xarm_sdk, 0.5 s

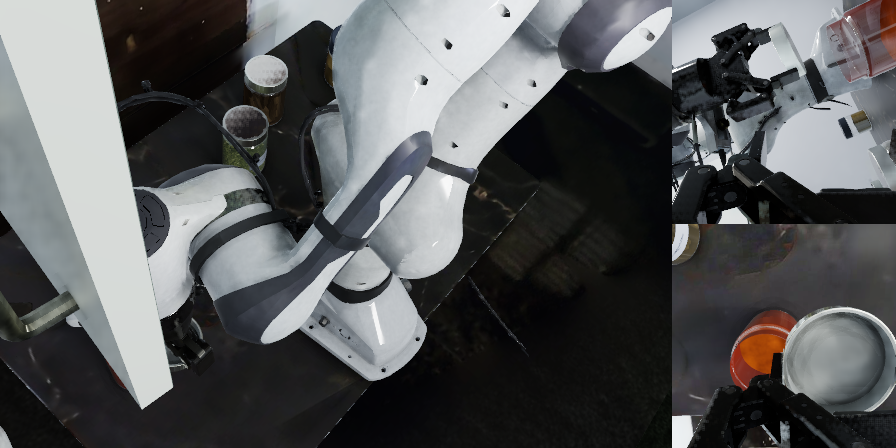R 59 -19 165, 3 -7 -100, -99 -13 -2, 78. L 214 102 161, -60 -80 0, 32 -25 -91, 88. Camera -227 121 1004, 29 -44 -85, -67 -73 15
right.set_servo_cartesian([58.6, -18.7, 165.4, -179.1, -4.2, -82.9])
right.set_gripper_position(751)
left.set_servo_cartesian([213.6, 101.6, 161.4, -89.9, 24.0, 143.0])
left.set_gripper_position(849)

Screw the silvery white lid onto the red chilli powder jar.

right.set_servo_cartesian([106.6, 16.7, 172.7, -178.9, 0.5, -60.7])
right.set_gripper_position(362)
left.set_servo_cartesian([213.8, 101.5, 160.9, -89.7, 40.1, 143.3])
left.set_gripper_position(850)
